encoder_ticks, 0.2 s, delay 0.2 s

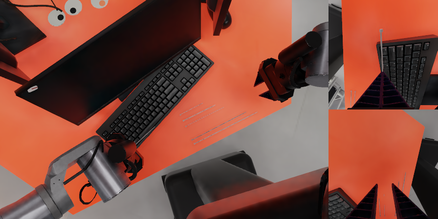R joints -33 -59 48 -120 -60 78 49, 254 -185 71, -2 8 -100, -99 -17 0, 31. L joints -36 83 -70 -134 50 55 -97, 201 243 68, 4 -8 -100, 90 43 0, 2. Camera 203 138 866, 10 -3 -99, -30 -95 0
1669,1371,2590,687,1366,2939,2605,31,1642,2994,1247,523,2616,2674,940,2

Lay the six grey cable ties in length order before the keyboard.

1720,1306,2528,712,1317,2908,2515,36,1608,2876,1247,508,2581,2784,893,0
